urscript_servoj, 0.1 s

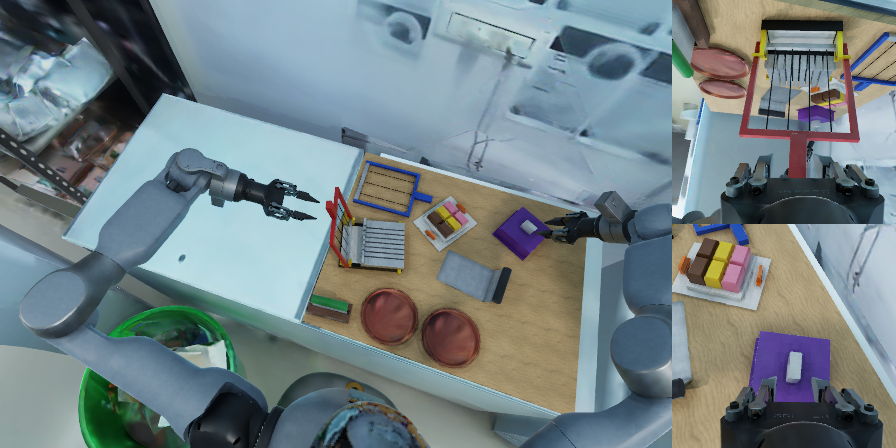R joints -125 -60 45 43 93 2 -64, 688 -355 124, 27 38 -88, 90 -42 9, 39. L joints 107 15 -70 -86 98 -1 -72, 472 241 259, 18 -92 -34, 98 20 -4, 45. Camera 104 57 1068, 39 14 -91, 33 -95 0
servoj([-2.1734, -1.0424, 0.7779, 0.7428, 1.6154, 0.0269, -1.1201]) # right
rq_move(159) # right
servoj([1.8666, 0.2549, -1.2182, -1.5055, 1.7177, -0.0088, -1.2482]) # left
rq_move(144) # left

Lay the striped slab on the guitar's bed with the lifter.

servoj([-2.0553, -1.0011, 0.7354, 0.9563, 1.5151, 0.1645, -0.9770]) # right
servoj([1.7844, 0.2617, -1.2041, -1.5509, 1.8366, -0.1423, -1.2839]) # left
rq_move(142) # left
